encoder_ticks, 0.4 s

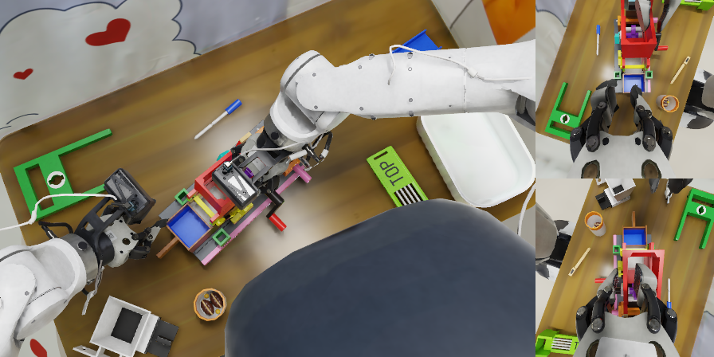R joints 7 -54 -23 -95 -29 -42 14, 353 5 175, -20 68 -71, 95 31 3, 27. L joints 7 -18 10 -117 25 -23 -22, 364 148 198, 23 -67 -71, -94 -33 0, 22. Camera 179 25 1030, 20 -9 -98, -42 -91 0
2126,1439,1784,970,1718,1565,2203,27,2130,1847,2157,719,2328,1791,1798,22

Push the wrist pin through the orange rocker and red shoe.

2166,1455,1785,953,1756,1547,2238,26,2130,1847,2157,719,2328,1791,1798,22
